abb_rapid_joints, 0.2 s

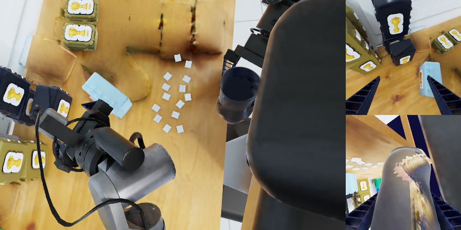R joints 45 -40 -5 -113 -115 69 -12, 77 -172 116, 23 85 -47, -90 37 24, 91. L joints -35 20 -35 -124 7 90 53, 437 12 208, 69 -26 -67, -33 -94 3, 94. Camera 197 41 873, 4 -15 -99, -97 -24 0
T_ROB_R: MoveAbsJ [45.2,-40.0,-4.9,-112.8,-115.2,69.1,-11.8], vmax, fine, tool0;
T_ROB_R: g_MoveTo 91.3;
T_ROB_L: MoveAbsJ [-35.0,19.6,-34.5,-123.6,7.3,90.3,53.4], vmax, fine, tool0;
T_ROB_L: g_MoveTo 94.4;

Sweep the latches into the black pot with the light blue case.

T_ROB_R: MoveAbsJ [47.3,-39.3,-6.0,-109.5,-116.5,70.7,-15.3], vmax, fine, tool0;
T_ROB_R: g_MoveTo 50.7;
T_ROB_L: MoveAbsJ [-35.0,18.5,-36.1,-122.7,5.7,89.7,52.8], vmax, fine, tool0;
T_ROB_L: g_MoveTo 93.9;
